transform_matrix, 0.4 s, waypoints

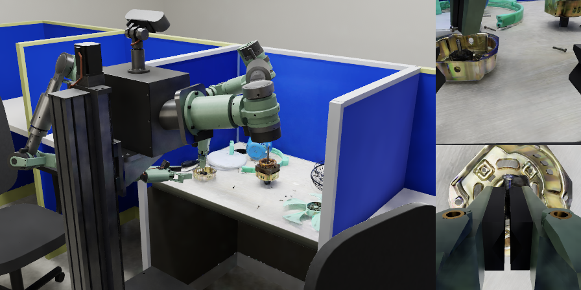R 414 158 75, 17 23 -96, 84 47 26, 3. L 297 145 76, 94 -29 -17, -29 -96 1, 73. Camera -1035 -1150 871, 72 61 -34, 65 -76 0
right matrix: -0.511 0.843 0.165 0.414 0.852 0.471 0.229 0.158 0.116 0.258 -0.959 0.075; gripper: 0.003
left matrix: 0.167 -0.292 0.942 0.297 -0.045 -0.957 -0.288 0.145 0.985 0.006 -0.173 0.076; gripper: 0.073

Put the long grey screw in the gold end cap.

right matrix: -0.512 0.843 0.164 0.413 0.851 0.471 0.234 0.157 0.121 0.259 -0.958 0.052; gripper: 0.000
left matrix: 0.169 -0.294 0.941 0.299 -0.047 -0.956 -0.290 0.148 0.985 0.004 -0.175 0.076; gripper: 0.074
